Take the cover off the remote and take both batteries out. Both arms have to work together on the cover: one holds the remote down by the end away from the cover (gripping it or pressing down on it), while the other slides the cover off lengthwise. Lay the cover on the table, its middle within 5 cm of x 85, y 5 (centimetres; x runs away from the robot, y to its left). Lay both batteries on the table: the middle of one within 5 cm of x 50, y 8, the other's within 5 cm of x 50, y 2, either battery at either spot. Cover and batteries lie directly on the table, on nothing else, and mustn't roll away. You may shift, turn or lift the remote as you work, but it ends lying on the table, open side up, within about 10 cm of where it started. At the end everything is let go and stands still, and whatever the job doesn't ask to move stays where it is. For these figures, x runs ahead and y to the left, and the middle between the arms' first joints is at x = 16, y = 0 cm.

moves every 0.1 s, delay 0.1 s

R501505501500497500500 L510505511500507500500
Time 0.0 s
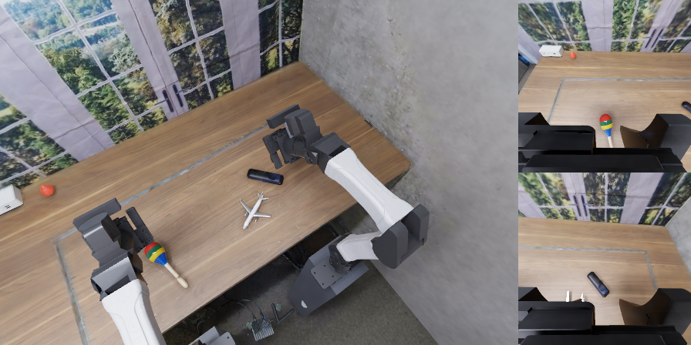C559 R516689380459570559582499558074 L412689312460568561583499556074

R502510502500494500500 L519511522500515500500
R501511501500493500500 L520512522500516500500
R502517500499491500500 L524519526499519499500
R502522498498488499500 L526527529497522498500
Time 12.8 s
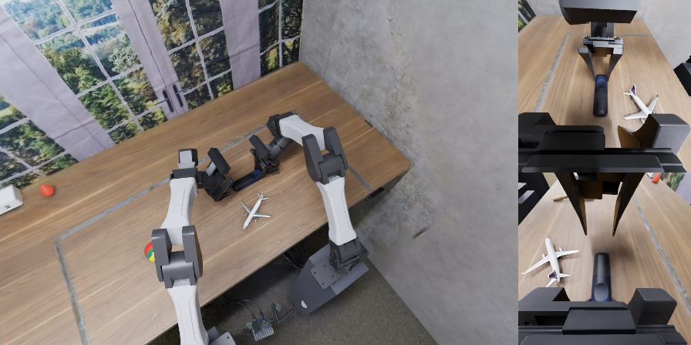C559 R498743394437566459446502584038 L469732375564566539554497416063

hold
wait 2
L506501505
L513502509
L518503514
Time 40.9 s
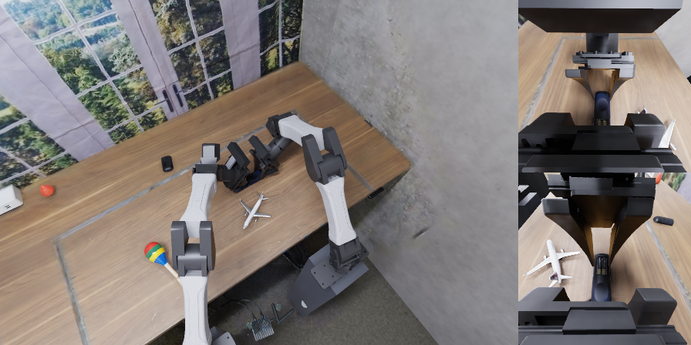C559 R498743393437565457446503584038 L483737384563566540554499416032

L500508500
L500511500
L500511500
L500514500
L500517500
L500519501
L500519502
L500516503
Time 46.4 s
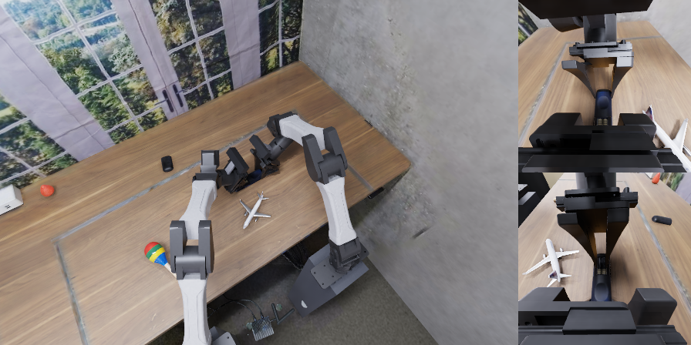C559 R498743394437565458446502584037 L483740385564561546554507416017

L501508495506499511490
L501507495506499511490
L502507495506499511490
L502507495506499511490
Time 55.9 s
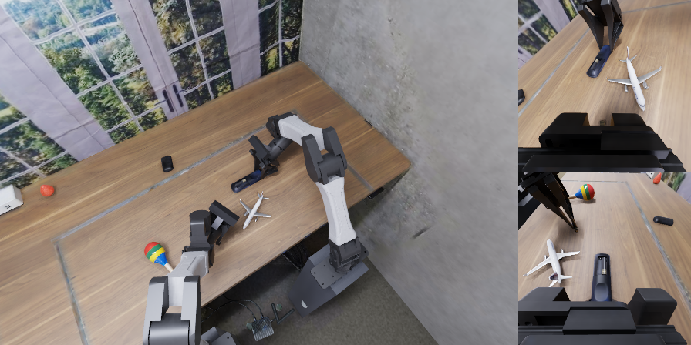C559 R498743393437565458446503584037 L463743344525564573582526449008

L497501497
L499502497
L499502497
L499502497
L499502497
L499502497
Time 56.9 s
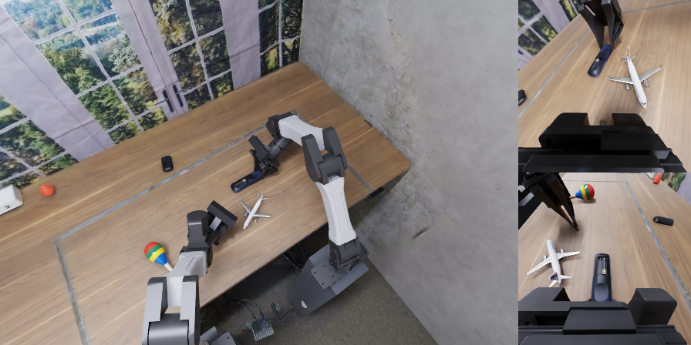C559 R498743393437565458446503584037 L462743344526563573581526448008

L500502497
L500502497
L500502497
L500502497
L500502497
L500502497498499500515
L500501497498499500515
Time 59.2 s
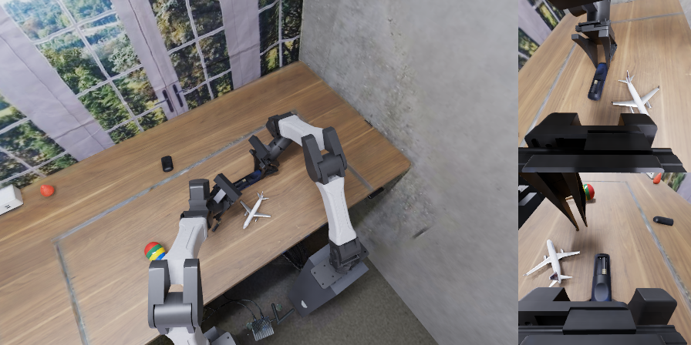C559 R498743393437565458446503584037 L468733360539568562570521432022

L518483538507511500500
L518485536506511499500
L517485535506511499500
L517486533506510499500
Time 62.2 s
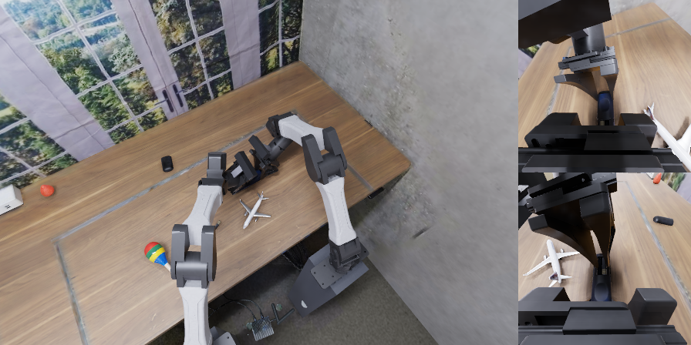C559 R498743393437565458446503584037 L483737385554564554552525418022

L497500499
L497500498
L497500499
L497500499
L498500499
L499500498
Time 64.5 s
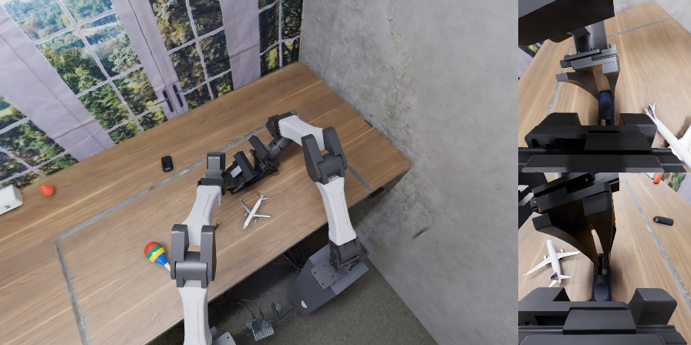C559 R498743393437565458446503584037 L482737385554564554552525418022

L498525501
L498524500
L499521500
L500518500
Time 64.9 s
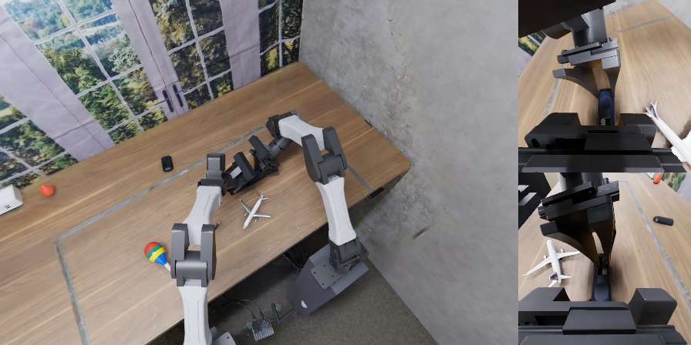C559 R498743393437565458446503584037 L482739385554565554552525418022

L500517501
L500518501
L500516500
L500512499500501500493
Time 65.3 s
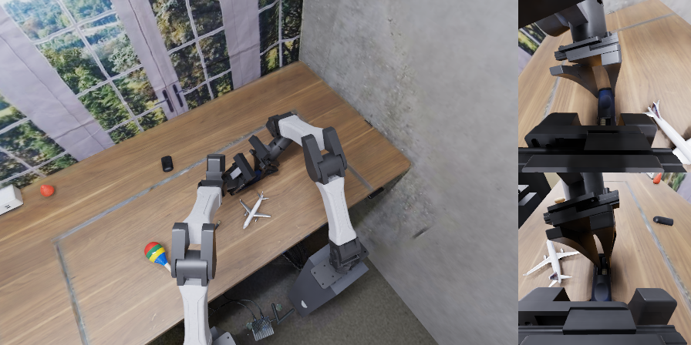C559 R498743394437565458446502584037 L482740386554564555552525419022

L500512499500501500493
L500511499499500501490
L499510498498500501493
L499511498498500501493
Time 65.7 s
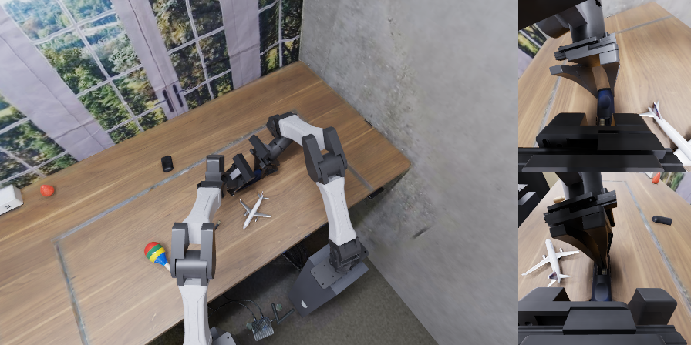C559 R498743394437565458446502584037 L482740386556562555552526418009

L499511497497500501495
L499511497497500501495
L499510497497500501495
L499511497497500501493
L499510497497499501493
L499511497497499501493
L499511497497499501493
L499510497497500501493
L499510497497499501493
L499510497497499501493
L499510496497499501493
L499511497497499501493
L499511496497499501493
L499511496497499501493
L499511496497499501493
L499511496497499501493
L499505497497499501493
L499500497497500501493
L499495498497499501493
L499490498497499501493
L499484498497499501493
L498478497497499501493
L494471495
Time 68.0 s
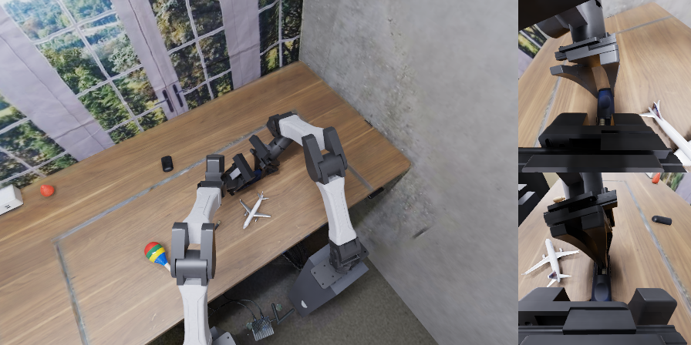C559 R498743394437565458446502584037 L482740386556562555552526418008

L490463494
L491463495
R501501503 L491464497
R501501503 L492464498
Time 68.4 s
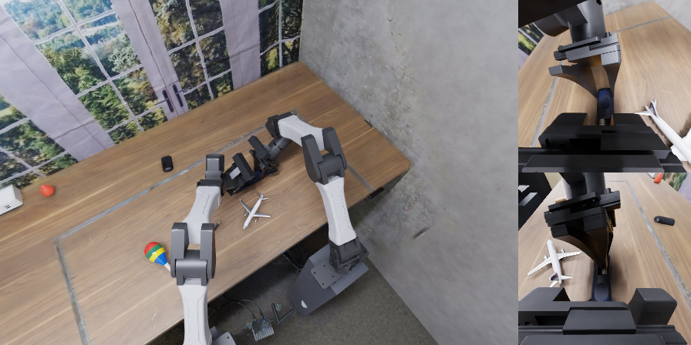C559 R498743393438565457446503584037 L482740385556564553552523418008

R500501503 L493464498
R500501503 L493464498
R500501502 L493464498
R500501503 L493465499
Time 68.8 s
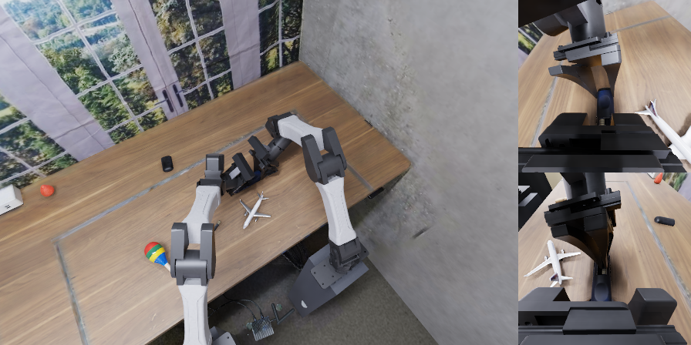C559 R497743393437565457446503584037 L482740385555565552551523417008

R502501503 L494468499
R502502503 L496474500
L501486501
L509500500
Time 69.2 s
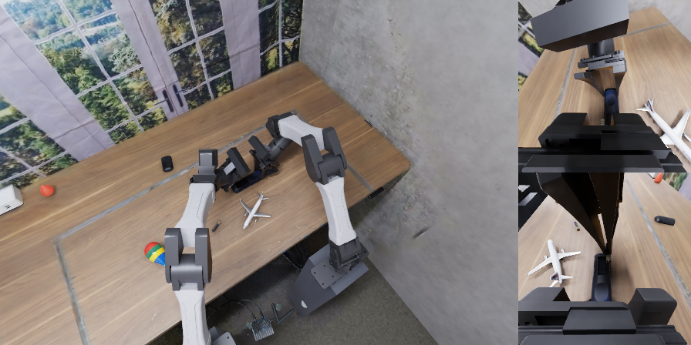C559 R498743393438565457446503584037 L477730385554564555553525419008

L509509498
L508510499
L507510499
L504509499
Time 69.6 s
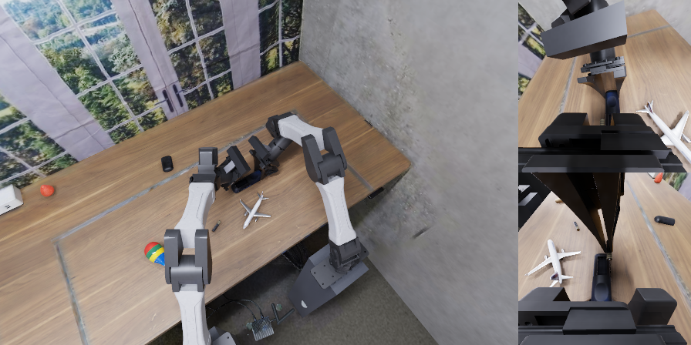C559 R498743393438565457446503584037 L478729385554563555553526419008

L501509500
L499509500
L499509500
L499509500
L499509500
L500508500
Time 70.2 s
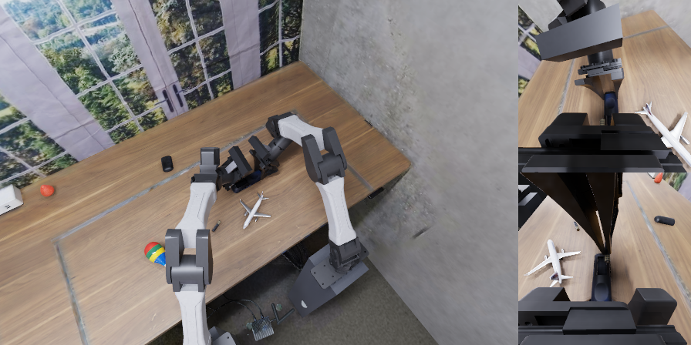C559 R498743393438566457446503584037 L479729385554564555552525419008

L500506500
L500503500
hold
hold
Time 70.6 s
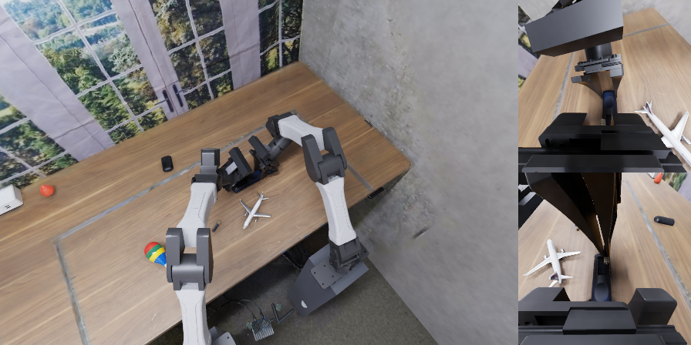C559 R498743393438566457446503584037 L479731384554564554552524418008

hold
L496499495
L493499488501498500493
R501500499499500500514 L490497482501497500493
L486486482503496500493
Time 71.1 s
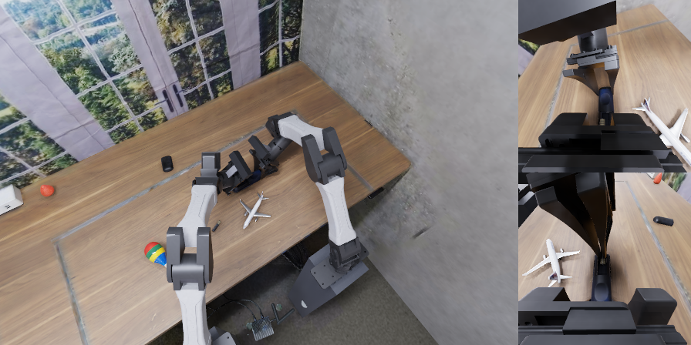C559 R498743394437565458446502584038 L479737381554566551552521417008

R501500498499500500516 L483467488507495501493
R501500498 L480466487507494501493
R501500497 L480466487508494500493
R501500497 L481468486508494500493
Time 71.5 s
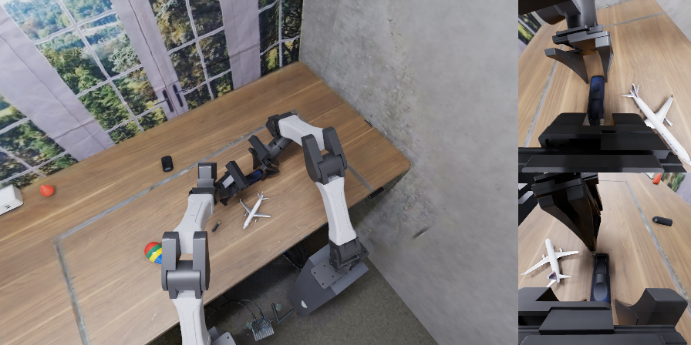C559 R498743394437566458446501584055 L476739373552568551554520418008

R501500497 L480469486508493500493
R500500497 L480469486508493500493
R500500497 L480469484508493500493
L479469483508493500493
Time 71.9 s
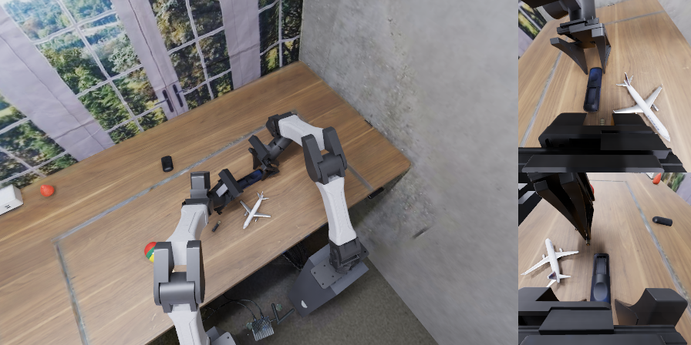C559 R498743394437566458446501584055 L471738365550568554558520421008

L478470482507492500493
L477471482507492501493
R501496499 L476472479507492501493
R502491500 L476474477507492501493
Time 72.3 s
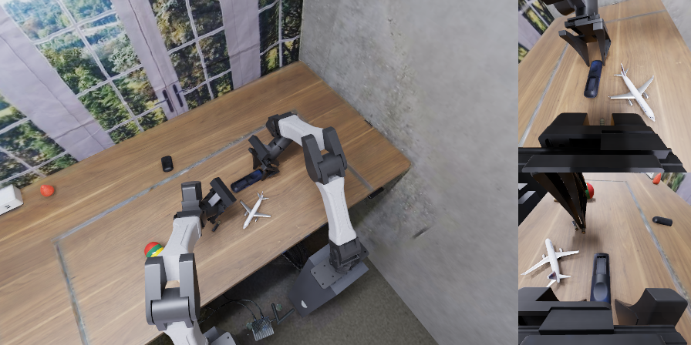C559 R498743394437566458446501584055 L465736356546568558563521425008

R502486501 L476475475507492500493
R502482503 L475476475507492501493
R502478506 L476480475506491501493
R502477508 L477482475506491501493
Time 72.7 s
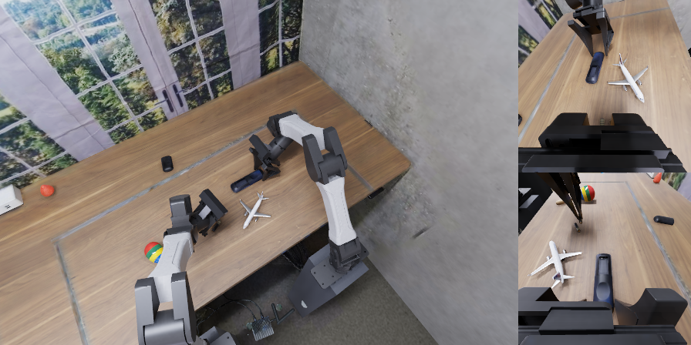C559 R499742393438565457446504584055 L458735346541567561569521430008

R504478508 L478490477506492501493
R504479508503499501500 L480495480506493501493
R503483506503498501500 L485495489506495501493
R504484506503498501500 L489496495506496501493
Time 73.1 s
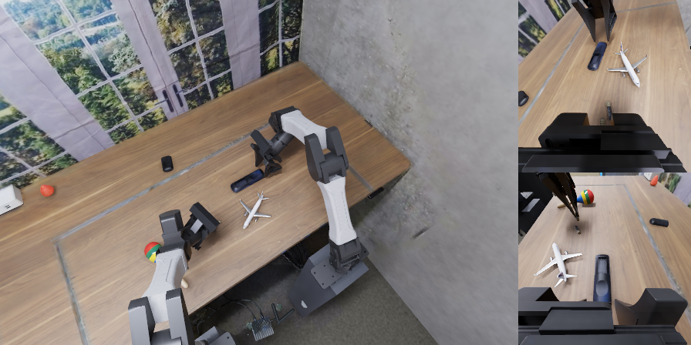C559 R500738395437565457447505585055 L452737336536568564574521436008

R504485506503498501500 L491494500508497501493
R504486507503498501500 L492494501508497502493
R504488507503499501500 L492493502507497501493
R503490506503499500500 L494492505506498501493
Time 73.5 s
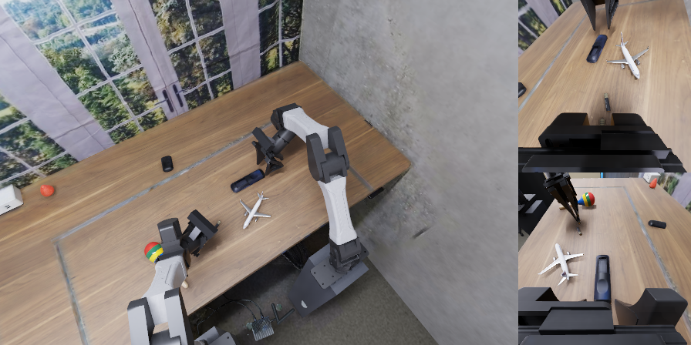C559 R501736396437565457447504584055 L451741333535567565576521438008

R503491505503498500500 L494492507506498501493
R503491506503498500500 L494495505505498501493
R503490507503498501500 L495500503504499500493
R504492507503499500500 L495503501503499500493
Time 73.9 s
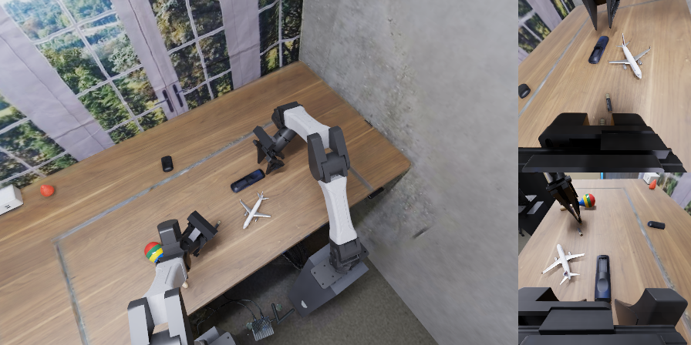C559 R502734396437564457446504584055 L450741334534565568576524439008

R504494506503499500500 L496503501
R502495505 L498500501
R501495505503498500500 L498497503
R501495504503498500500 L498497502
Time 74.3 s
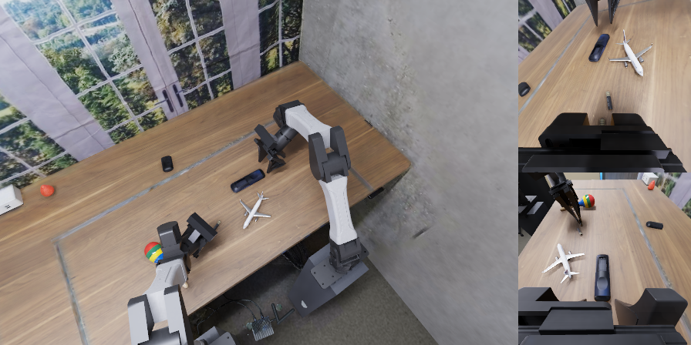C559 R503733396437564457447504585055 L450743333533565569576525440008

R501495505503498500500 L498497501
R501496505503498500500 L499497501
R501497504 L499497501
R501499502 L499497501
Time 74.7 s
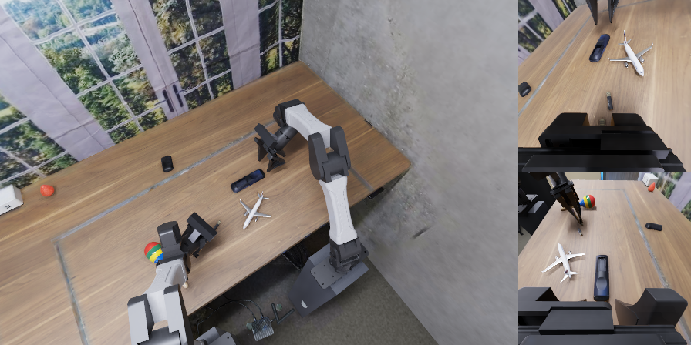C559 R503732397437565457446502584055 L449743334533565569576525440008

L499498500
L500498500
L501498500
L502497501
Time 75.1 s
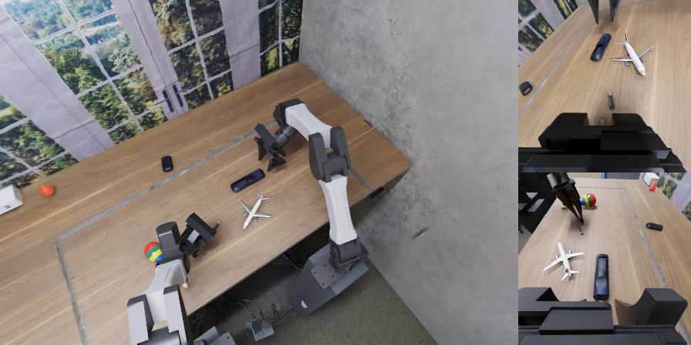C559 R503732397438565457445502584055 L449743334532564569576526441008

L502497501
L501498501
L501498501500500500519
L501498501500500500519
